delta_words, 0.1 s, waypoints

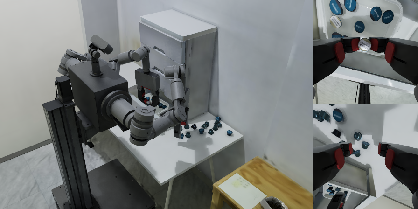R 159 1240 1523, 4 100 7, -43 8 -90, 106. L -54 1232 1783, 5 100 5, 79 -1 -62, 3. Camera 1316, 0 56 83, 100 0 0

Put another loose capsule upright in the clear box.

R right 4 down 15 near 1 ccw 2 close 1 L right 1 down 16 near 1 tipaway 0 close 3
